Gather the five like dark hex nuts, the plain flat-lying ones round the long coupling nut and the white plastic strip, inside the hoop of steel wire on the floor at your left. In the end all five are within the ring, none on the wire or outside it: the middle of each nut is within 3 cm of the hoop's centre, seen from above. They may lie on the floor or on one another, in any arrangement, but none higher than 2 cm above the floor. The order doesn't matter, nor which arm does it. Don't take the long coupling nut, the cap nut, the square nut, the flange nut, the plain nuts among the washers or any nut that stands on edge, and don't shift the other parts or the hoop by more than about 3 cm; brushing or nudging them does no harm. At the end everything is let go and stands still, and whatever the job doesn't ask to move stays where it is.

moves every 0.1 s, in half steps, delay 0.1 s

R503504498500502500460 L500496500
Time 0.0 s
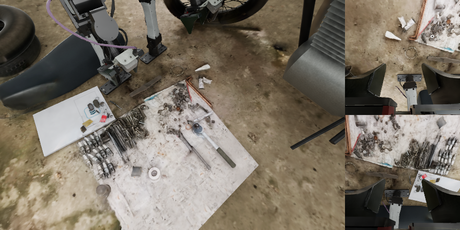C563 R459618349536587466433499426087 L530620426536588469433501426087

R504506495501502502460 L500490500498500497500
R517526483507508503460 L500480500497500495500
R528544470511514505476 L500468500494500492500
R549580451516524508483 L502454499492500486500
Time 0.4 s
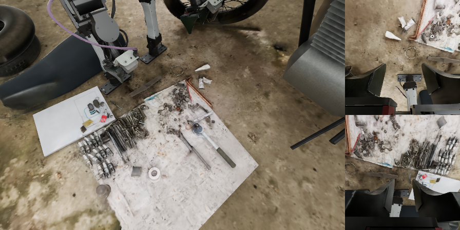C563 R460620348534588468431500427030 L530619426537587468433502426087

R561604437520532511495 L500446500491500484500
R570626429520538511500 L497446502492500486500
R572636425520542511500 L495444503492500486500
R572642425519544509500 L492450506492500489500
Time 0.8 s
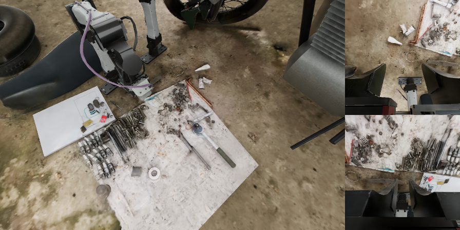C563 R470640339522595477422503438026 L532611425545582464433504426087

R573642424517544510500 L490458507494500492500
R573646426517544510500 L490470507497500495500
R571644428517542510500 L492476506
R566624434512538506500 L492488506
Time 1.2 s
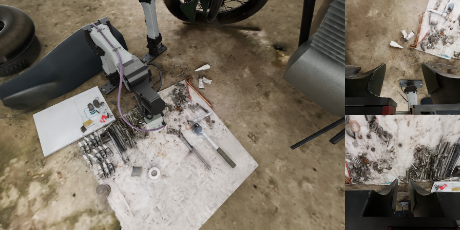C563 R480666329510599487411503454026 L532605426549578461433505426087

R559608441508534504500 L493496505
R540582462504524502500 L492500506
R527564476501518502500 L493500505
R514538488498512501500 L493498505
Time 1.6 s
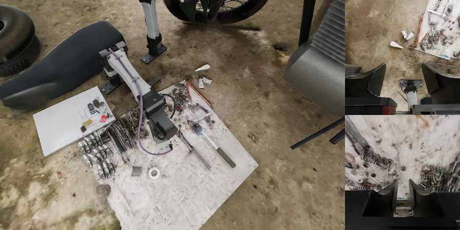C563 R487682322507599491406503465026 L531605426549578461433505426087

R508522494498508501500 L493498505
R503518498500506503500 L495498503
R498518504501504504500 L497498502
R495518506503504505500
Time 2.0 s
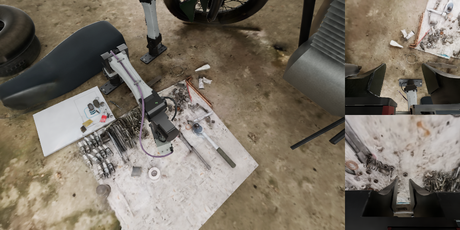C563 R488683320509599488406505467026 L531605426548579462433505426087

R494516509505504507500
R494514509505504507500
R494514509505504507500
R494514509505502507500
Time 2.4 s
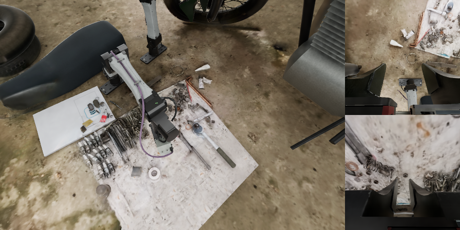C563 R488684320508599488405504468026 L531604426548579462433505426087

R496512508503502505500
R497506507
R496500505
R495500503
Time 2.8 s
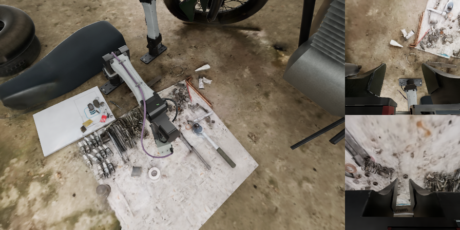C563 R488685320507599489405503469026 L531604426548579462433505426087

R495500503
R495500503
R495500503
R495500503
R496500505
R495500503
R497500502
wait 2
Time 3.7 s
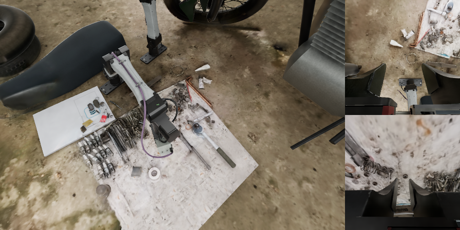C563 R488685321506599489405503469026 L531604426548579462433505426087

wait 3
R498502501501498502500
R496506505
R493514507505498504500
R491522511506498505500
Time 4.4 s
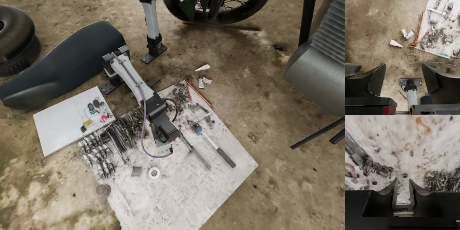C563 R487686321505599490405502469026 L531604426548579462433505426087

R493528510506498505500
R491534511507498507500
R494536509507498507500
R495532506506498505500
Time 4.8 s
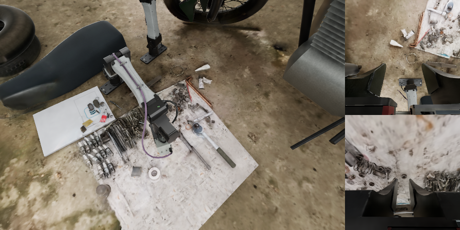C563 R486689323503600493405501469026 L531604426548579462433505426087

R496524505505498504500
R498516504
R500512503
R498512501
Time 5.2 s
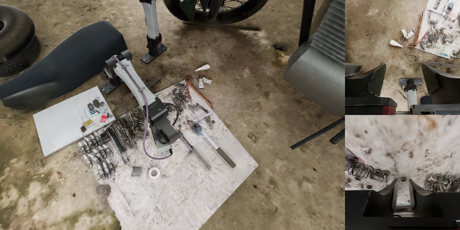C563 R486691323502600495405500469026 L531604426548579462433505426087

R500512503
R500510503
R498510501
R498510501
R498508501
R500502500
R503500498
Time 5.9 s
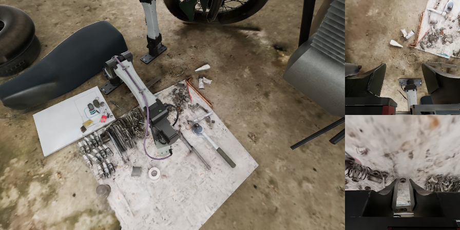C563 R485692324501600496405499469026 L531604426548579462433505426087

R503500498
R503500498
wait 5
R503500498
R502500496499500498474
R502500496499502498474
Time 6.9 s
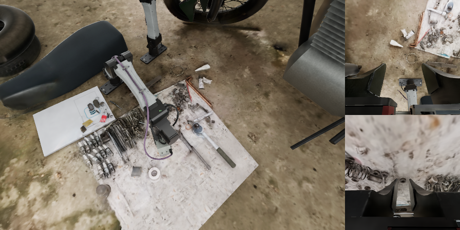C563 R485692324501600496405499468019 L531604426548579462433505426087

R503500498499502498487
R504498499500502500488
R505482497497502495488
R507464493493502493488
R512440489486502488490
R514414485481502484490
R521390492478502479490
R529370499474502477490
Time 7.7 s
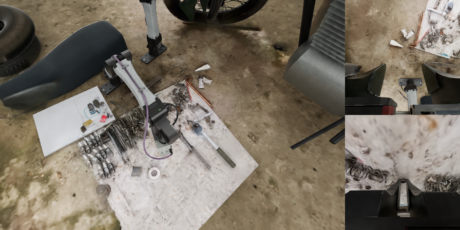C563 R486688323503600492405501468012 L531604426548579462433505426087

R549384541479504478490
R569406581486504480490
R585438634496508483490
R594456664501510484490
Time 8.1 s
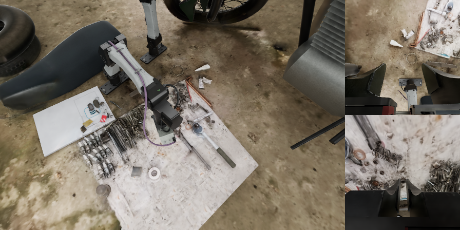C563 R495677333511598486406505465012 L531604426548579462433505426087

R582466682504516485490
R575464682503520483490
R555468679504524485490
R546472676504526485490
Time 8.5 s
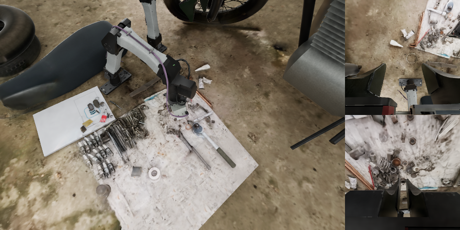C563 R506678366511599492407508465012 L531604426548579462433505426087

R533482672506526488490
R528488671506526491490
R523496665505526494490
R519500663505526497490
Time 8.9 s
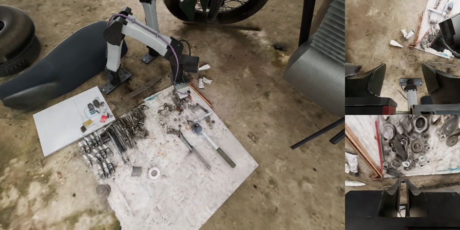C563 R509681397510599496406508468012 L531604426548579462433505426087

R511504644502526499490
R506510630500526500490
R498522594499524506490
R491534567497524510490
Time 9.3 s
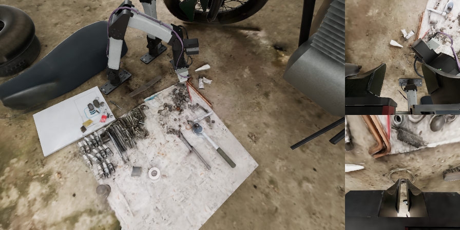C563 R510683422509600498404508472012 L531604426548579462433505426087

R490536531495520511490
R493532510494516509490
R495524496493514507490
R494522492493510507490
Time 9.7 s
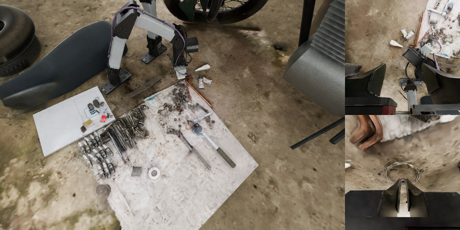C563 R509689427503600497403502477012 L531604426548579462433505426087

R496516491495508506490
R496512491495506503490
R497504492494506502490
R499500491496506501490
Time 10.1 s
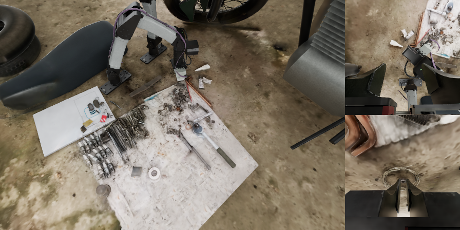C563 R508692427501600497403500478012 L531604426548579462433505426087

R499498491496506501490
R497498492496506501490
R497498492496506501490
R497498492496506501490
R497498492496504501490
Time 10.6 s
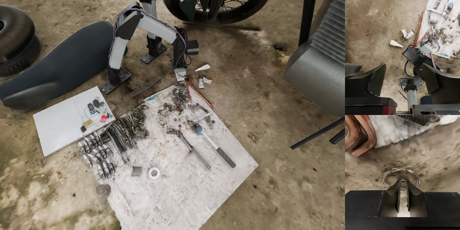C563 R508692426501600496402500479012 L531604426548579462433505426087

R497498495
R497496495
R496496498
R497496500
